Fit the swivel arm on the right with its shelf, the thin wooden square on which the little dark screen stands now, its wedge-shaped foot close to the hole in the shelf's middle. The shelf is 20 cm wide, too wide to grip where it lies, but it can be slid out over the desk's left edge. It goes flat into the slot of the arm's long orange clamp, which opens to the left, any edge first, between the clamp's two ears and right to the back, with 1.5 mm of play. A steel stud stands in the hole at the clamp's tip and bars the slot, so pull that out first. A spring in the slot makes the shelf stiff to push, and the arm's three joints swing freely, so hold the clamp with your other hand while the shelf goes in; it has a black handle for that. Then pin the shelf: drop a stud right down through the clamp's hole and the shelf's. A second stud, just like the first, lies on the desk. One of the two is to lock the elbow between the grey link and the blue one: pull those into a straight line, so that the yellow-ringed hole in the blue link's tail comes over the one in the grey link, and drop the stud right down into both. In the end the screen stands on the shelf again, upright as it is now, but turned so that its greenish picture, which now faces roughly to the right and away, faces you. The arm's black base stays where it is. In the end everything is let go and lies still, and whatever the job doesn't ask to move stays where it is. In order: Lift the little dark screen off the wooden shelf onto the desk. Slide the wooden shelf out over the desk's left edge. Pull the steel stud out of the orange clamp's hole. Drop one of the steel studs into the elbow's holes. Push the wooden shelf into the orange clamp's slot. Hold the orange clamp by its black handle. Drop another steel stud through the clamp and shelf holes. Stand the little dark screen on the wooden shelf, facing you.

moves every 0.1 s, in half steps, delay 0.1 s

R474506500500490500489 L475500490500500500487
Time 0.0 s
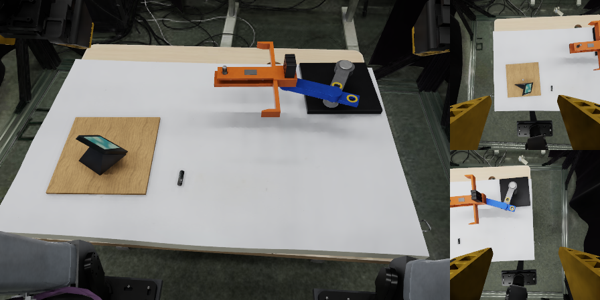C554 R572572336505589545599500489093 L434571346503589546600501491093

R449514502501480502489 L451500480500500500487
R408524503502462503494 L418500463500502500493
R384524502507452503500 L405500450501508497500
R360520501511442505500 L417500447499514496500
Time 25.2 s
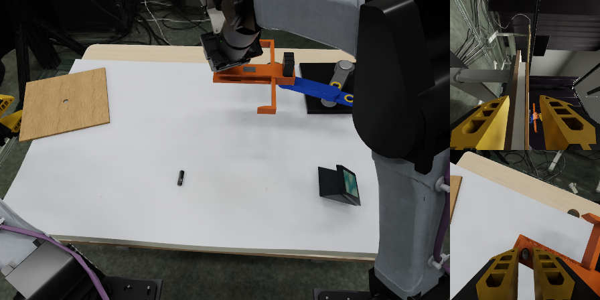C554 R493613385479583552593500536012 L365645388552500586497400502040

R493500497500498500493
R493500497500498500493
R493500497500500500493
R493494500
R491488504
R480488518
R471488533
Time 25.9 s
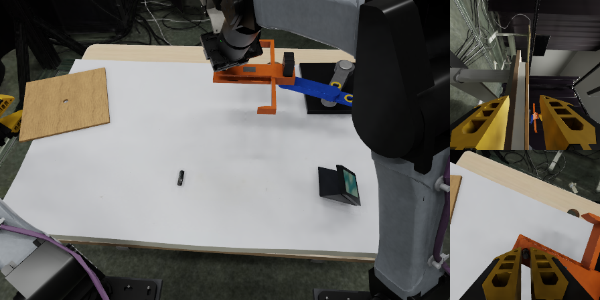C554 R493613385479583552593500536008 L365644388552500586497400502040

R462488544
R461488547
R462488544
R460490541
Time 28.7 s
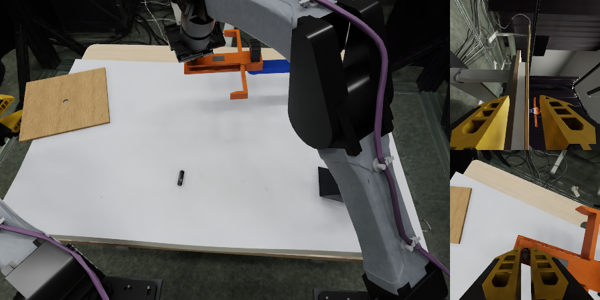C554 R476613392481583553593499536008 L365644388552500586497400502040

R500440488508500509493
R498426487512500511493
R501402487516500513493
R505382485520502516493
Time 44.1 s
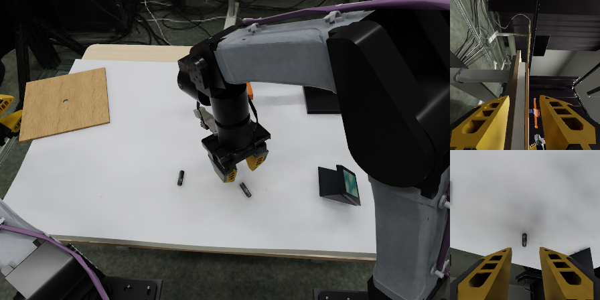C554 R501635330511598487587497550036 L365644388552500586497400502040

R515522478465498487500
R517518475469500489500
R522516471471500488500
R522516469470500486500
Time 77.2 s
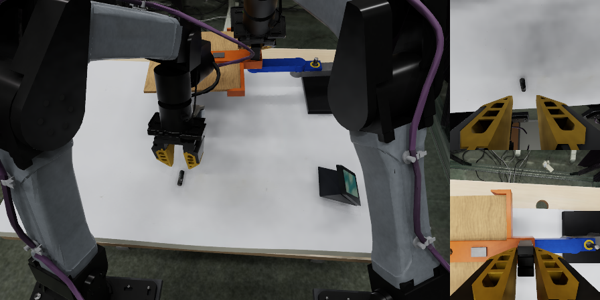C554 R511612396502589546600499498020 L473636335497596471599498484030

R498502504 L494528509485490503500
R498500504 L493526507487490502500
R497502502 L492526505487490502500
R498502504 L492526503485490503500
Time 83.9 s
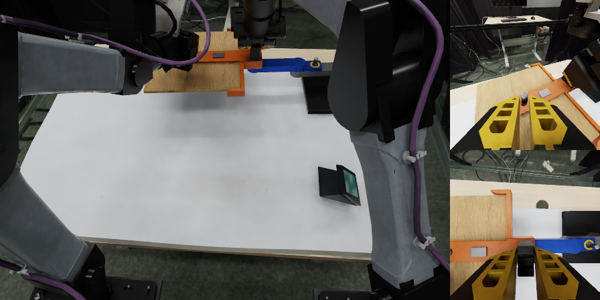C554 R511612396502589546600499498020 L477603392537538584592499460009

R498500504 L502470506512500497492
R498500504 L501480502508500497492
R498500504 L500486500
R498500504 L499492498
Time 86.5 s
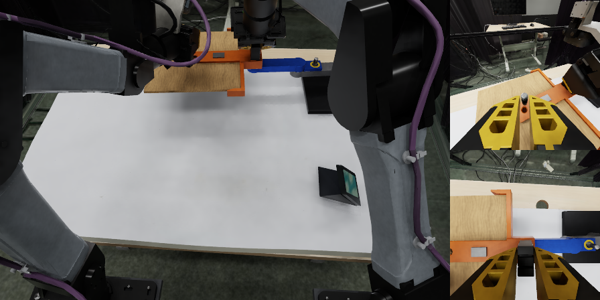C554 R511612396502589546600499498020 L478601394538534586591500459009

R498502504 L499562506485500503492
R498500504 L499556506488500503492
R498500504 L501550504488500503492
R498500504 L499544503489500502492
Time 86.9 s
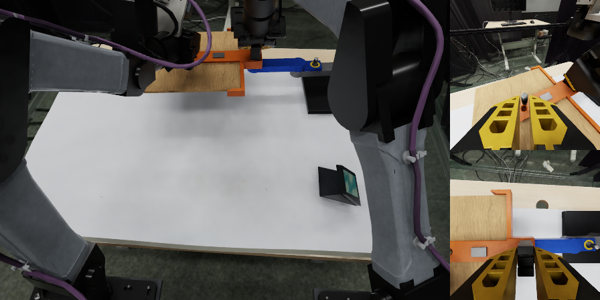C554 R511612396502589546600499498020 L478603394538536585591500459009

R498500504 L499540503489500502492
R498500504 L499540503489500502492
R498500504 L498542504489500502492
R498500504 L499536503492500503492
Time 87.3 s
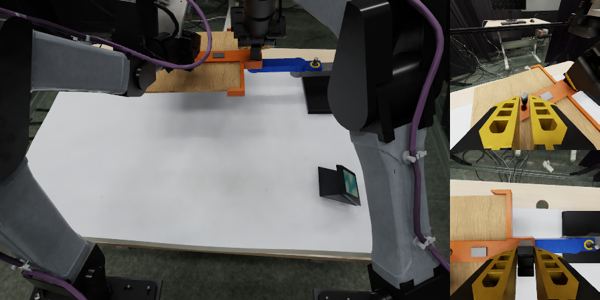C554 R511612396502589546600499498020 L478605394538537585591499459009

R498500504 L498524501
R498500504 L500508500
R498502504
R498502504
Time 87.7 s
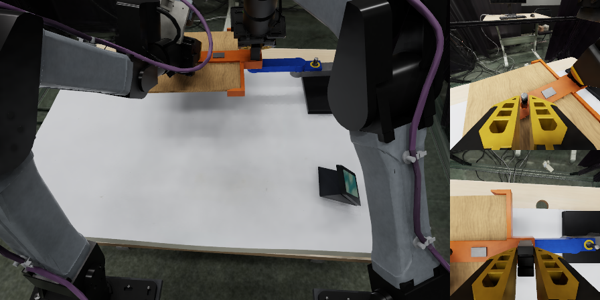C554 R511612396502589546600499498020 L478609394538540584591499459009

R498502504 L497504499
R498500504 L497506499
R498500504 L497510499498500501492
R498500504 L498516501496500501492
R498502504 L500520500
R498500504 L500522500494500502492
R498500504 L500520500
R498500504 L500524500494500502492
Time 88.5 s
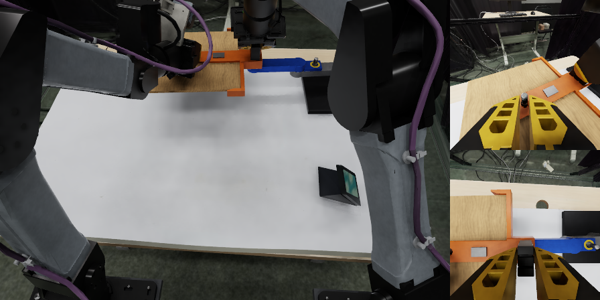C554 R511612396502589546600499498020 L478610395538541583591499459009

R498500504 L500524500494500502492
R498500504 L500524500494500502492
R498500504 L500524500494500502492
R498502504 L499524498494500502492
R497502502 L501522497494500502492
R497502502 L501522497492500503492
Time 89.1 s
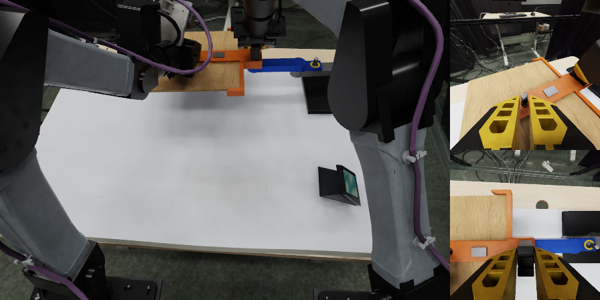C554 R511612397502589546600499498020 L478610395538540583591499459009

R497502502 L499522496492500503492
R497502502 L499524496492500503492
R497502502 L499516496494500502492
L500510493497500502492
L499504491
L498498489498500501492
L498498489
L498498489
L498502489
L498508489
L498512489496500501492
L499514491
L499520491494500502492
L499524491492500503492
L499522491492500503492
L499522491492500503492
L499522491492500503492
L499522491492500503492
L499522491492500503492
L499522491494500502492
L499522491494500502492
L499522491494500502492
L499512491
L499504491498500501492
L498496489
L498488489500500500492
L498488489
L498488489
L498488489
L499488491
L498488489
L499488491
L499482496
L500474500509500499492
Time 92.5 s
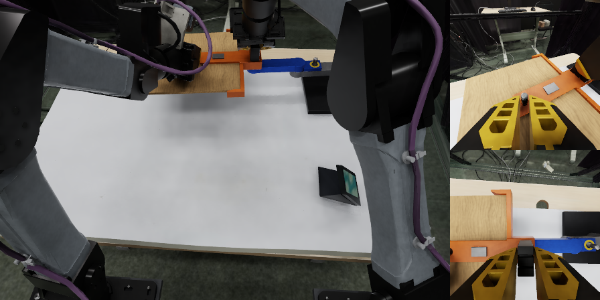C554 R510612396502589546600498499020 L477613394537544582591498459009

L500474500509500499492
L501474502509500499492
R502498503502506503490 L501474504509500499492
R502498503502506503490 L502476506509500499492
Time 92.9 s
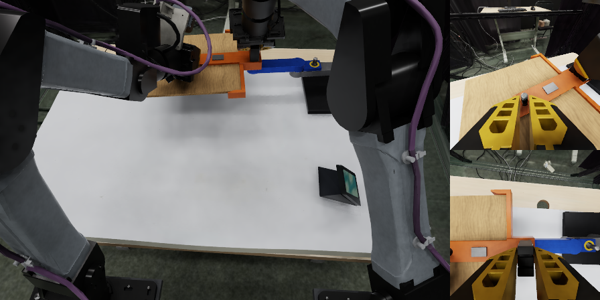C554 R510612396502589546600498501020 L477612393538543582591498459009

R502498503502506503490 L502488506506500498492
R502498503502506503490 L502498506
R502498503502506503490 L502500506
R502498503502506503490 L502500506
R502498503502506503490 L502500506
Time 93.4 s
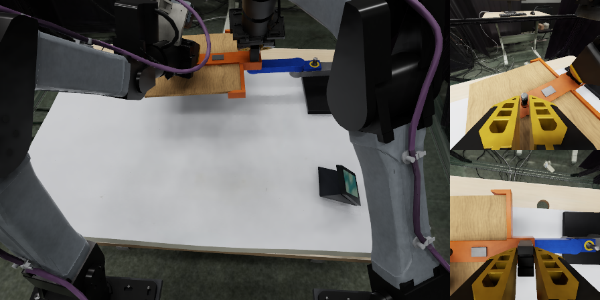C554 R510612396502589546600498501020 L477609393538541583591498459009

R502498503502506503490 L501502504
R502498503502506503490 L501506504
R502498503502506503490 L501508502
R502498503502506503490 L501510502
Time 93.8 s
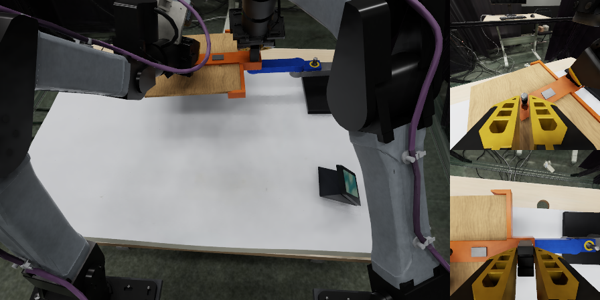C554 R510612396502589546600498501020 L477608393538539584591499459009

R502498503502506503490 L501510502
R502498503502506503490 L501510502
R502498503502506503490 L500508500
R502498503502506503490
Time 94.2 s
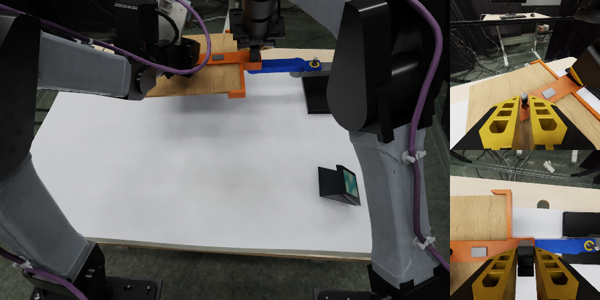C554 R510612396502589546600498501020 L477609394538540583591499459009

R502498503502506503490
R502498503502506503490
R502498503502506503490 L499502498
R502498503502506503490 L498504494
R502498503502506503490 L498504494
R502498503502506503490 L498504494
R502498503502506503490 L498502497
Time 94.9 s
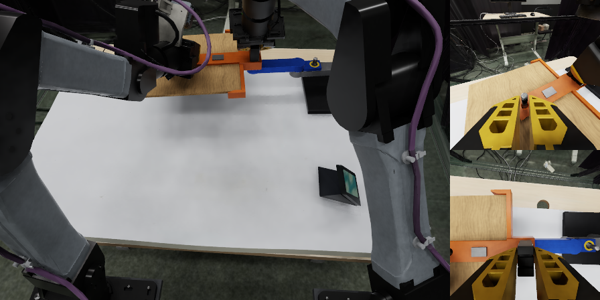C554 R510612396502589546600498501020 L477610393538540583591499459009

R502498503502506503490
R502498503502506503490
R502498503502506503490
R502498503502506503490
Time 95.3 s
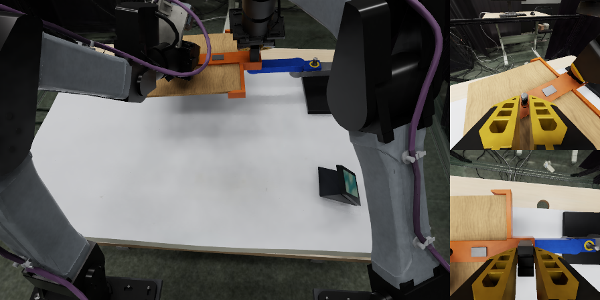C554 R510612396502589546600498501020 L477610393538541583591498459009

R502498503502506503490
R502498503502506503490
R502498503502506503490
R502498503502506503490
R502498503502506503490
R502498503502506503490
R502498503502506503490
R502498503502506503490
R502498503502506503490 L502502499498500501492
R502498503502506503490 L503506498
R502498503502506503490 L503510498497500502492
R502498503502506503490 L502514499
R502498503502506503490 L502518499494500502492
R502498503502506503490 L502522499494500502492
R502498503502506503490 L503526501492500503492
R502498503502506503490 L503530501492500503492
R502498503502506503490 L503530501492500503492
R502498503502506503490 L503530501492500503492
R502498503502506503490 L502526499492500503492
R502498503502506503490 L502524499492500503492
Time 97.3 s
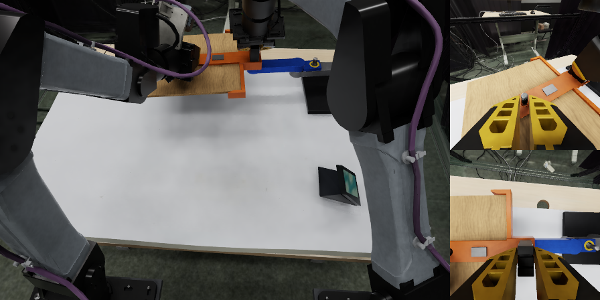C554 R510612396502589546600498501020 L477611393538541583591498459009

R502498503502506503490 L502520499494500502492
R502498503502506503490 L502514499
R502498503502506503490 L502508499
R502498503502506503490 L502504499
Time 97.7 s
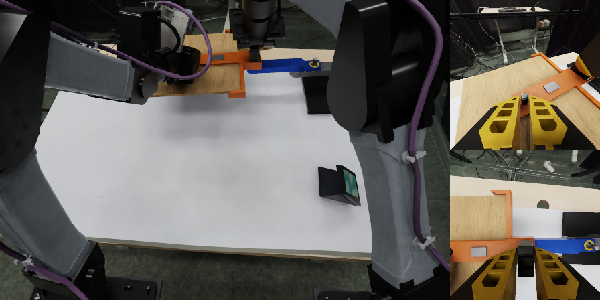C554 R510612396502589546600498501020 L477614393538543582591498459009

R502498503502506503490
R502498503502506503490
R506498506502508503490 L500502500500500500516
R509498506502508503490 L500500500500500500516
R509498506502508503490 L500500500500500500513
R509498506502508503490
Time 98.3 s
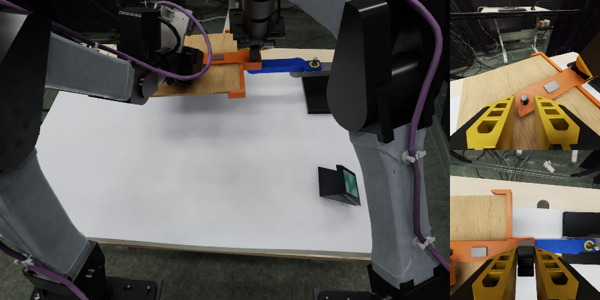C554 R510612396502589546600498501020 L477614393538543582591498459023

R509498506502508503490 L499476498506500498500
R509498506502508503490 L501452497512500497500
R509498506502508503490 L486432490512500497500
R509498506502508503490 L472412483513498498500
R509498506502508503490 L437404462506496501500
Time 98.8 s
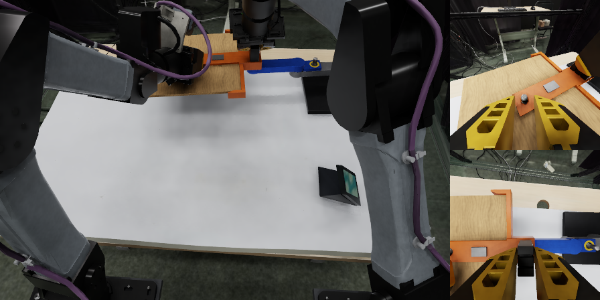C554 R510612396502589546600498501020 L477612392537543582591498459023

R509498506502508503490 L404410446495494503500
R509498506502508503490 L376428428483494507500
R509498506502508503490 L371444413472498509500
R507498500502502503490 L375452408466502510500
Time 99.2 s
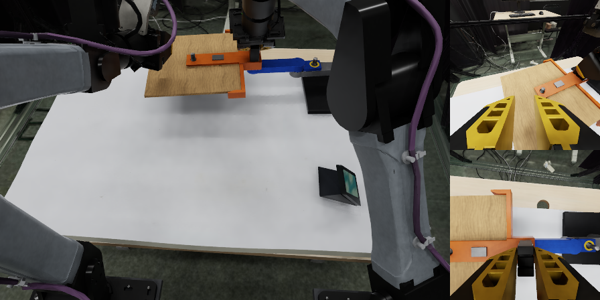C554 R510612396502589546600498501020 L460600386530545584594500467023

R508498495502494503490 L384448407465504509500
R507500488501488502490 L406454411468508506500
R507500488501484502490 L428464416472510504500
R507498488501482502490 L464476430478512503500
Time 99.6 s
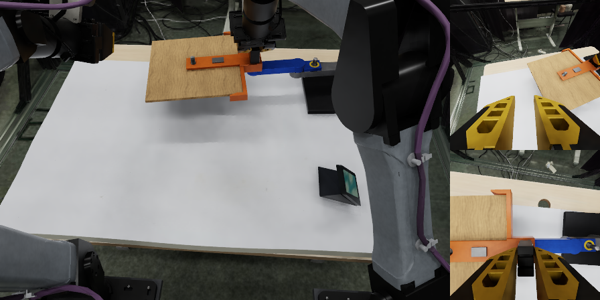C554 R510612394500589546600497506020 L437592377522559578596500473023

R508498487499482503490 L485478445486512500500
R508498487499482503490 L504478462493512497500
R508496487499482503490 L508474476501510497500
R511496491501488504490 L511470483503508498500
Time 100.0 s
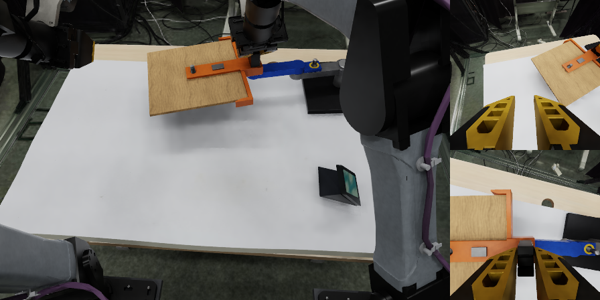C554 R509613392497589545599496515020 L431593371522567571596499471023

R511494495499494506490 L510466489506506498500
R512492500500500507490 L509464492508504497500
R511492502500502507490 L508464495509504496500
R511492502500504507490 L507468496509504499500
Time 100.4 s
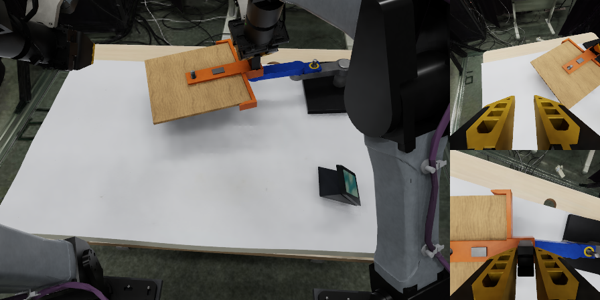C554 R509613391494589545597495522020 L432593369524568569595498469023

R511492502500504507490 L505476497507502500500
R511492502500504507490 L502488499
R511492502500504507490
R511492502500504507490
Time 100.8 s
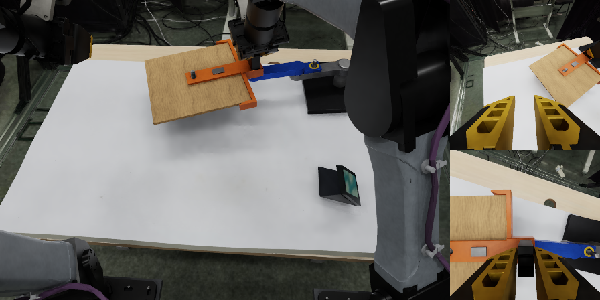C554 R509613391494589545597495522020 L433589369525566571595499468023

R511492502500504507490
R511492502500504507490
R511492502500504507490
R511492502500504507490
R513492501500504507490
R511492502500504507490
R511492502500504507490
R513492501500504507490
R513492501500504507490
R506490501501502504537
R500488500503500501537
R501486502503502501525
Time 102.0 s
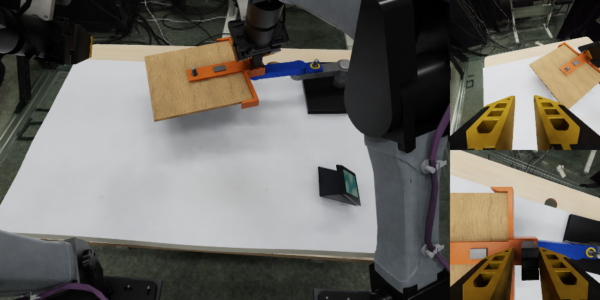C554 R508614390493590544597496524043 L433589369525565571595499468023

R514480510506506501500
R520478516507508503500
R518476517507510503500
R520450513513510506500
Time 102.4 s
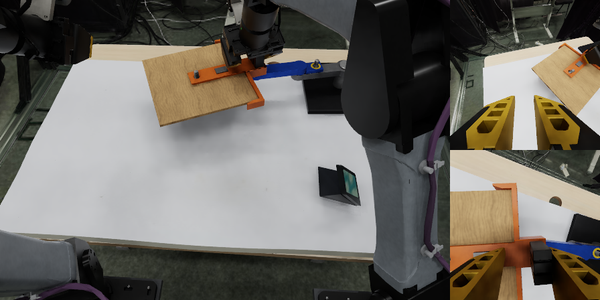C554 R506615389493590542596495526056 L433589369525565571595499468023

R522424512517510508500
R522394507524510511500
R524364503530510514500
R540356476536504515527
R552356452540498514527
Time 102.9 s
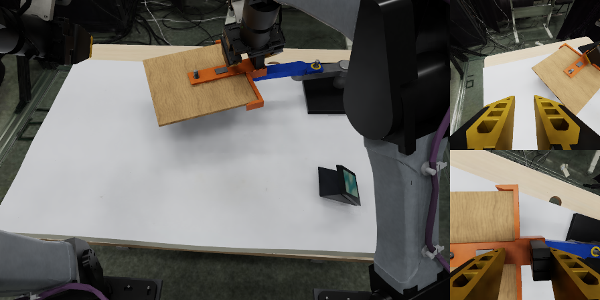C554 R507612387492590543596496527062 L433589369525565571595499468023

R573380421543490510514
R579402417546486508500
R586422412547482505500
R588428418548480504500
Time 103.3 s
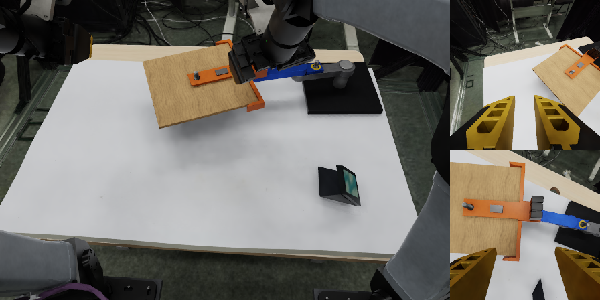C554 R514605366485588546593496538082 L433589369525565571595499468023

R589428420549480506500
R587430417549478506500
R583434412548478504500
R581442408546476501500
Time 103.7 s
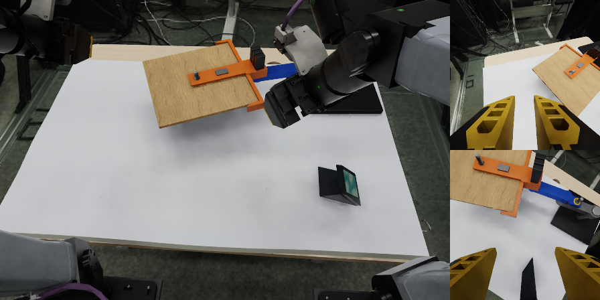C554 R526604345477583551586493550082 L433589369525565571595499468023

R576454412540478500500
R572470410535480499500
R559498423525484498500
R546518436518488498500
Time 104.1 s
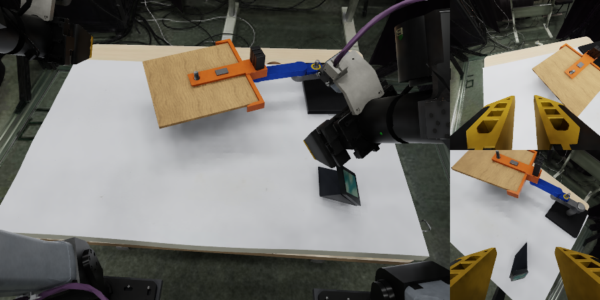C554 R538602329470574560580485558082 L433589369525566571595498468023

R534536454513492498500
R531542467513496498500
R527530480516500499500
R525516491516502499500
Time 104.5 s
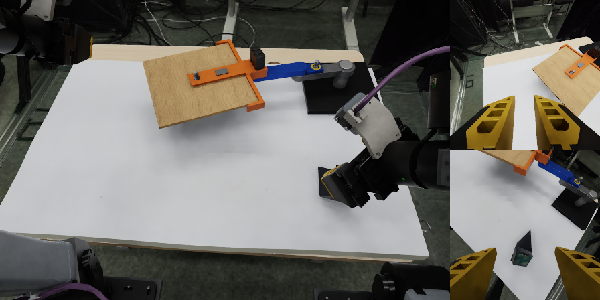C554 R543612320466574558576486563082 L433589369525566571595498468023

R518492502518504498500
R515480509518506498500
R515472512518506498500
R516472513518508498500
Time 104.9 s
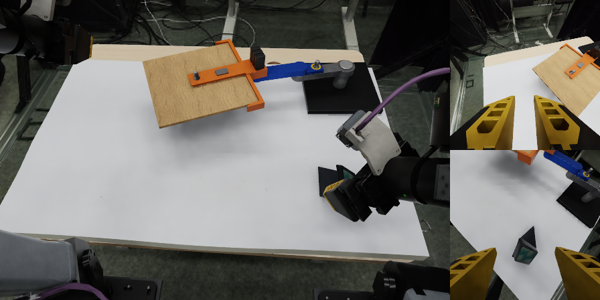C554 R543616318464574557575486565082 L433589369525566571595499468023

R519474514518510498500
R519474514516512499500
R516478513513510498500
R509484511509506499500
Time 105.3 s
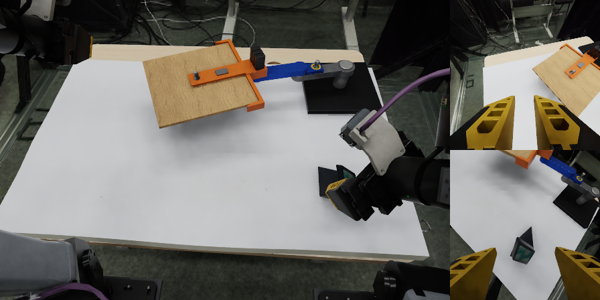C554 R544615318465572560575483564082 L433589369525566571595499468023

R507488510507504500500
R507490510506504498500
R503490508
R501494504
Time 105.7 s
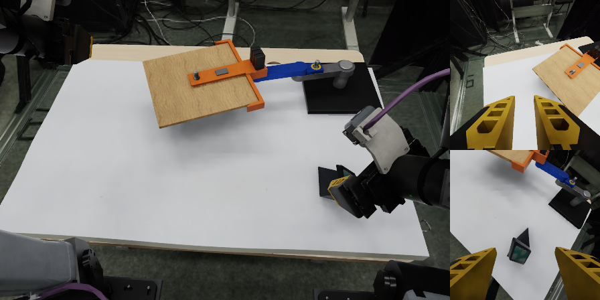C554 R545613319467570564576480561082 L433589369525566571595499468023

R501496502
hold
hold
hold
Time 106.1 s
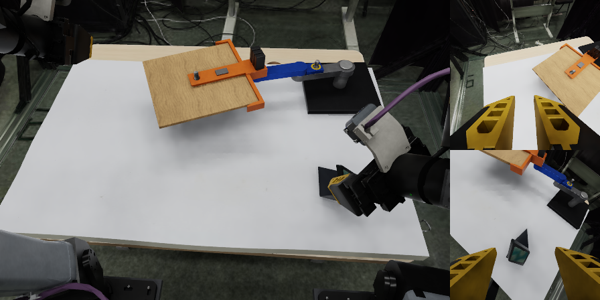C554 R545612319467569565577480560082 L433589369525566571595499468023

R501524497483502504500
R497548495466504510500
R496566491455506515500
R494572487451506516500
R494558487461504514500
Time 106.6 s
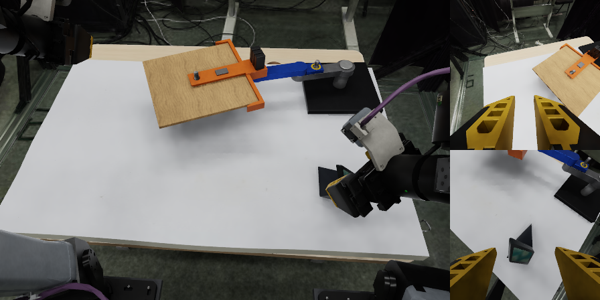C554 R545619319465576555579493561082 L433589369525566571595499468023

R494548487469504511500
R495540489473504510500
R492538488476502511500
R492528488481502508500
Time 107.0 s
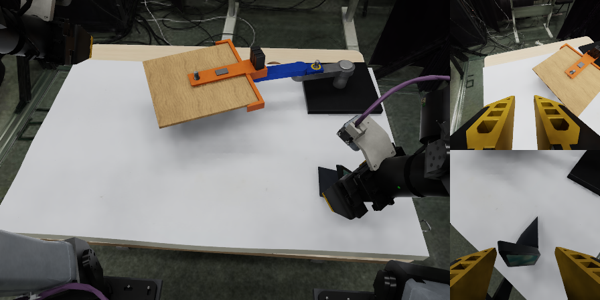C554 R545625319463582543581505559082 L433589369525566571595499468023

R492518488487500506500
R492512488492498505500
R495510489493498504500
R492510488493498504460
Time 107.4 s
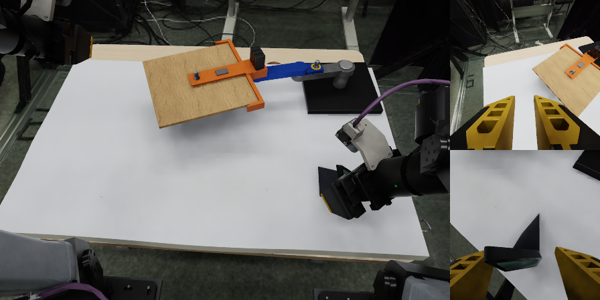C554 R545627319462584540581509557082 L433589369525566571595499468023

R491510487492498505460
R492510488493498504471
R494510487493498504488
R492508488493498504488
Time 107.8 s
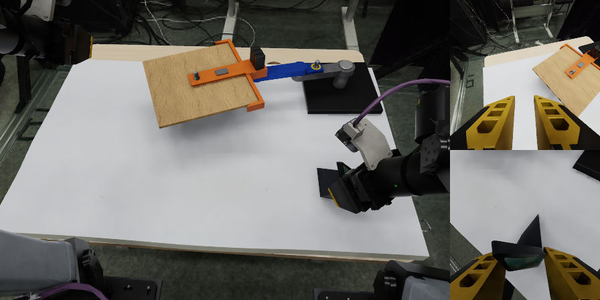C554 R545627319462584540581510557047 L433589369525566571595499468023

R492508488493498504488
R495506489495498503490
R495506489495498503490
R495506489495498503490
R495506492
R498480497512500497490
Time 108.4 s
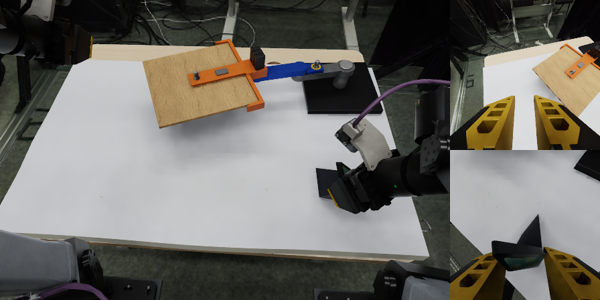C554 R545627319461583540581510558047 L433589369525566571595499468023

R499452503531500492490
R497428507537504490490
R497400521543508489490
R485372536524520494490
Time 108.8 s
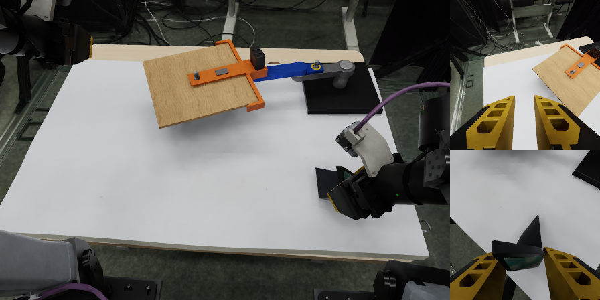C554 R543624316461580545580505559047 L433589369525566571595499468023

R479350545505532497490
R466320561495548503490
R461322564486562507490
R442356572485574510490
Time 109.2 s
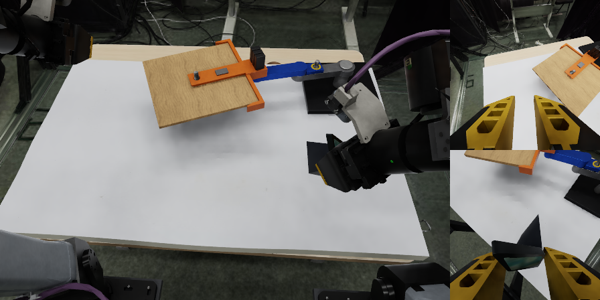C554 R536608319462580546582505557047 L433589369525566571595499468023

R428384581489584509490
R413420593499590510490
R407434609512594511490
R401436622525596512490
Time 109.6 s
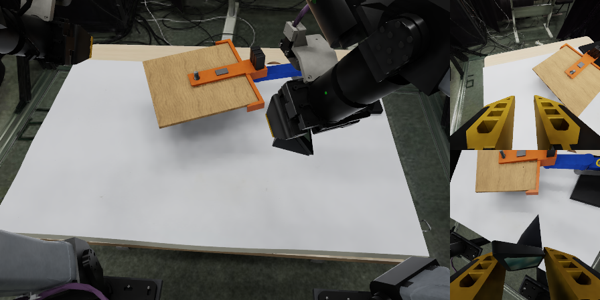C554 R517596328473589537594516531047 L433589369525566571595499468023

R393430635534596516490
R385418642544592519490
R385414642546590522490
R404418628545578521490
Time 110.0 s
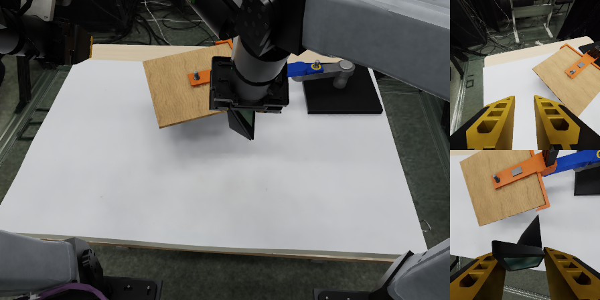C554 R498597341490590542599513497047 L433589369525566571595499468023

R426428606540568517490
R464448576532552508490
R485460558524540501490
R501472542521528496490
